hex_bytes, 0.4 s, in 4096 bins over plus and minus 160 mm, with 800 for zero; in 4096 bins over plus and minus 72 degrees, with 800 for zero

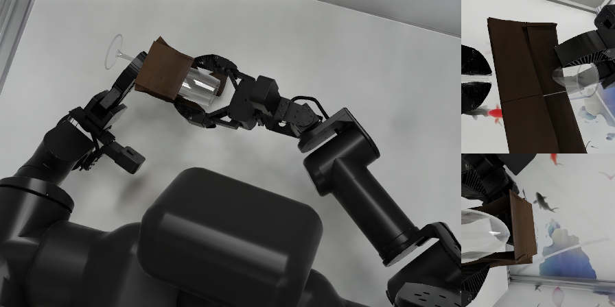R -89 1086 332, -91 19 38, 38 0 92, 82. L -167 1085 376, 64 -44 63, 18 88 43, 8. Camera 1301, 0 98 18, 100 0 0

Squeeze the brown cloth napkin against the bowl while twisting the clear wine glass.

8457F087A8078017F80008027FE8078017FC803FFF
